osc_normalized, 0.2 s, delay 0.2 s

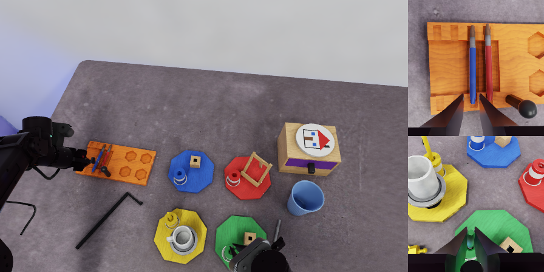R 244 -60 120, 51 50 -70, 70 -71 0, 8. L 442 401 62, 33 -19 -92, -9 -98 17, 16. Camera 152 -4 782, 51 7 -86, 12 -99 -1

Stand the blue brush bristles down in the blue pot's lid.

[0.000, 0.001, -0.037, 0.000, 0.000, 0.000, 1.00, 0.000, 0.000, 0.000, 0.000, 0.000, 0.000, 0.66]
